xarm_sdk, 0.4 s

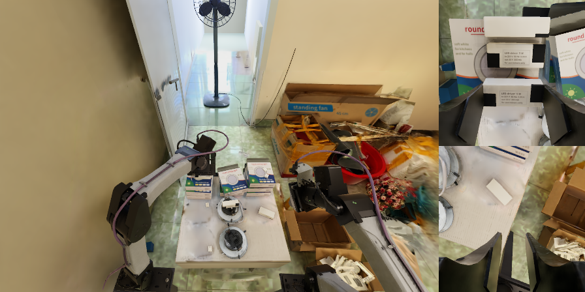R 238 -249 219, 57 25 -78, 39 -92 -1, 30. L 396 120 158, 54 0 -84, 2 -100 2, 71. Camera -77 23 837, 69 3 -72, 4 -100 0
right.set_servo_cartesian([238.1, -248.9, 219.2, -179.3, -38.8, 22.6])
right.set_gripper_position(289)
left.set_servo_cartesian([396.2, 120.4, 158.4, 178.8, -32.6, 2.0])
left.set_gripper_position(693)

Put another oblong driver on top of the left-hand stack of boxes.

right.set_servo_cartesian([203.1, -128.1, 200.8, -183.0, -40.3, 46.9])
right.set_gripper_position(343)
left.set_servo_cartesian([400.2, 118.2, 134.6, 179.8, -30.0, 1.5])
left.set_gripper_position(552)
